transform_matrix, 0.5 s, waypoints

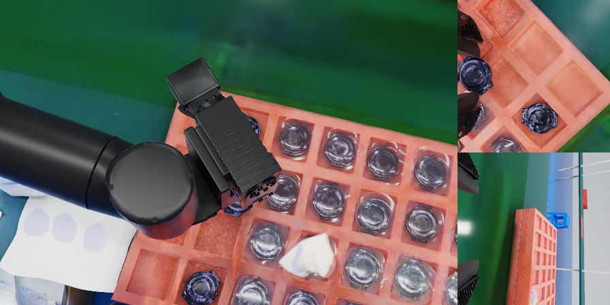R 477 -324 156, 92 28 -29, 28 -96 -3, 82. L 338 38 60, -1 -1 -100, 69 -73 0, 47. Camera 205 19 813, 24 6 -97, 23 -97 0
right matrix: 0.287 0.278 0.917 0.477 0.051 -0.960 0.276 -0.324 0.957 -0.033 -0.290 0.156; gripper: 0.082
left matrix: 0.726 0.688 -0.012 0.338 0.688 -0.726 -0.014 0.038 -0.018 0.002 -1.000 0.060; gripper: 0.047

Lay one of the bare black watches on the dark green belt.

left matrix: 0.733 0.680 -0.012 0.412 0.680 -0.734 -0.006 0.016 -0.013 -0.003 -1.000 0.059; gripper: 0.044
